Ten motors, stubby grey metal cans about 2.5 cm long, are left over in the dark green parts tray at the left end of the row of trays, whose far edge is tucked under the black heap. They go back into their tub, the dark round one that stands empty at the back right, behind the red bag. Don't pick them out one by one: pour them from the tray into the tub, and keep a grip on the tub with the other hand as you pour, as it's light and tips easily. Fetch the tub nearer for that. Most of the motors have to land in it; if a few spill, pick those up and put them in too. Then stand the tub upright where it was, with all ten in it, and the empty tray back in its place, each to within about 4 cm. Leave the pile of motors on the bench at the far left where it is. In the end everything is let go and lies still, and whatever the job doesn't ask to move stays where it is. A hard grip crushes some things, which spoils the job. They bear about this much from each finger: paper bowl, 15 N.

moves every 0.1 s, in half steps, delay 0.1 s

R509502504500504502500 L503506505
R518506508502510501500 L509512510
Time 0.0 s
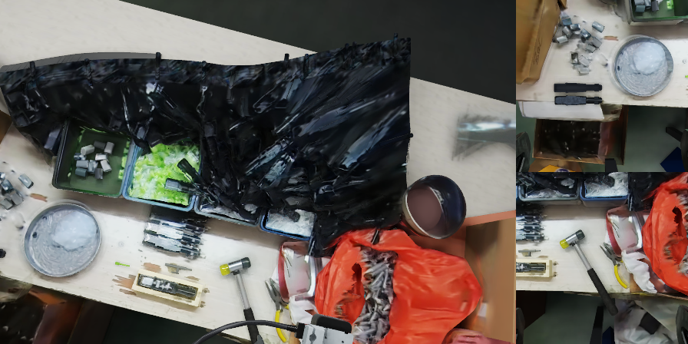C574 R535648227508588546598503479098 L401651254510590543598498481098

R543514523505522505493 L517528527498498499492
R565522532506536509494 L528540539495496497492
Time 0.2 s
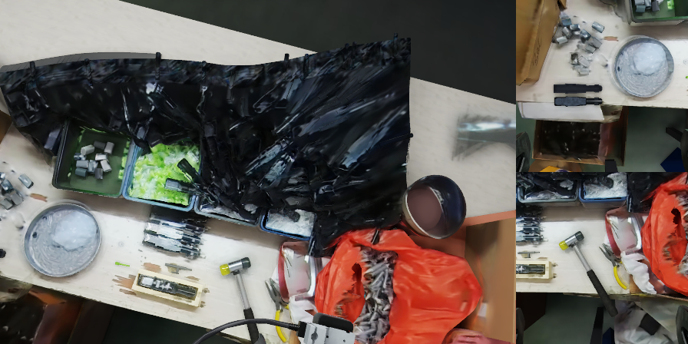C574 R536648228509588547597503477097 L401652255510590543598498481096

R590536540507550513490 L536556549493494498488
R602544545508558517492 L539562552493492498491
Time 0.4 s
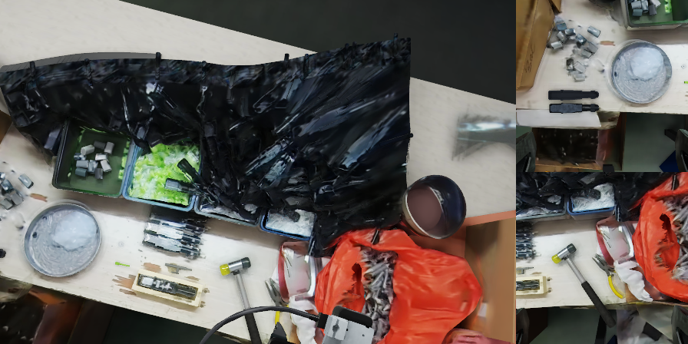C574 R542650231512586549595505468091 L404655259511590542598497481089

R610546546511564518489 L542566554493490498488
R614546547511568520492 L540568556493490496491
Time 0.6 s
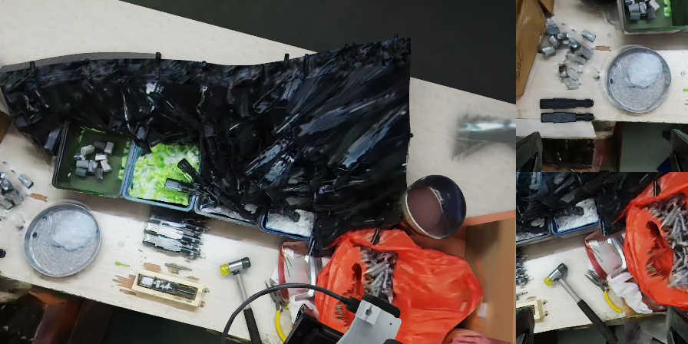C574 R551653236517585550589509455084 L407661263512590541598496481081

R616548544511570520489 L543570558491488496488
R618548546511572520492 L543570558491488496491
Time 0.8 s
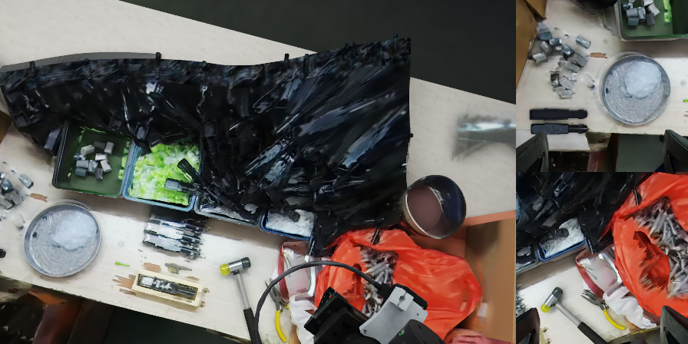C574 R561657241521585549579515441076 L411666269512591540598495483073

R618542546514572517489 L545570557491490498487
R620536547517572512492 L542568556493490498491
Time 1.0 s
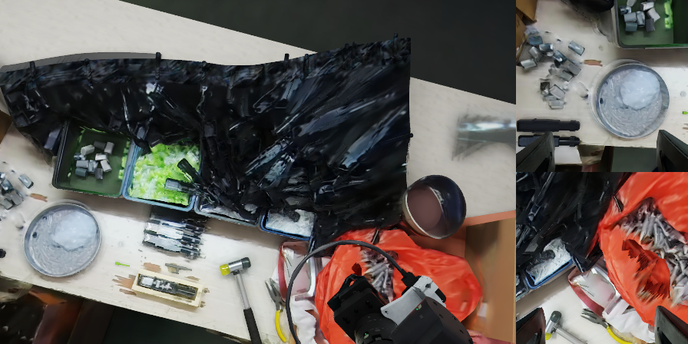C574 R570663245524585546567520428069 L415672274512592538599493485064

R622540547517574512489 L543568558493490498488
R624546546515574513492 L545568557493490498491
